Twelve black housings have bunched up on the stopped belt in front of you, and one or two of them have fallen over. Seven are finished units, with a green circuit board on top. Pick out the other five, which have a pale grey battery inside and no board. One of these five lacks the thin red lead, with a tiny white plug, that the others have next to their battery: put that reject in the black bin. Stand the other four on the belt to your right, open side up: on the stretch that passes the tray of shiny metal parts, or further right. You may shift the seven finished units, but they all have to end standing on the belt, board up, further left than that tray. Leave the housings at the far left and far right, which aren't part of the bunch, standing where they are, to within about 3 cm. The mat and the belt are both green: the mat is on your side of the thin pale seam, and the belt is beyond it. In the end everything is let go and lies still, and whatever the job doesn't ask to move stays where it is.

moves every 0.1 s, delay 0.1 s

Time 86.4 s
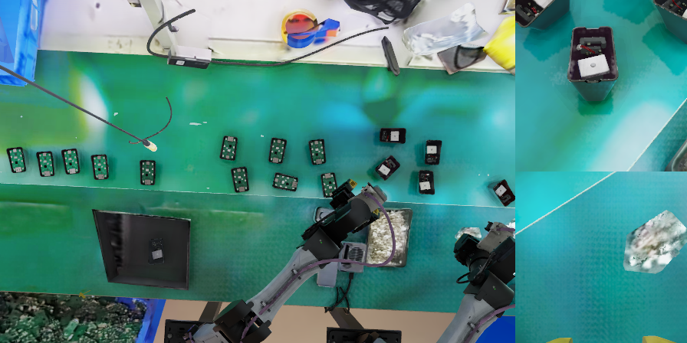C586 R638832226521591534584501446026 L571837257557567548565500424065

hold
hold
hold
hold
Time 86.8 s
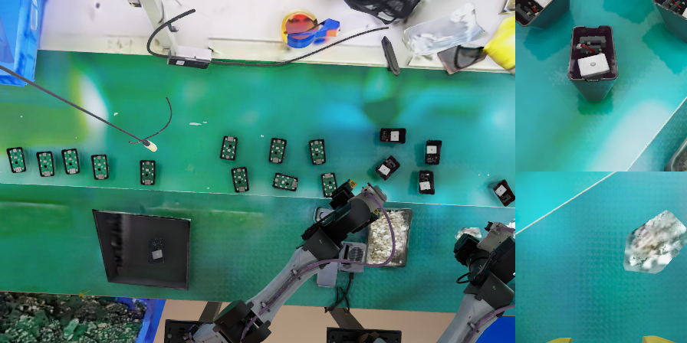C586 R638832226521591534584501446026 L571837257557567548565500424065

hold
hold
hold
hold
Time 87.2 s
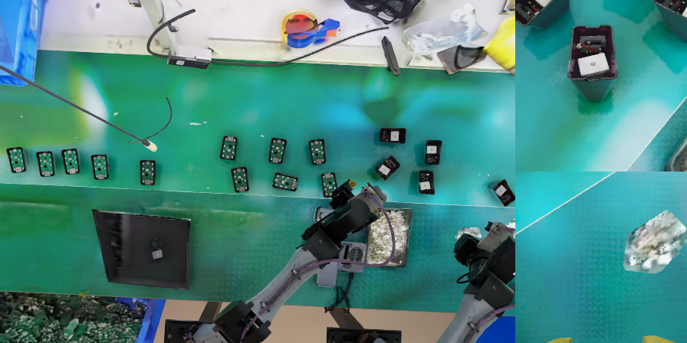C586 R638832226521591534584501446026 L571837257557567548565500424065

done
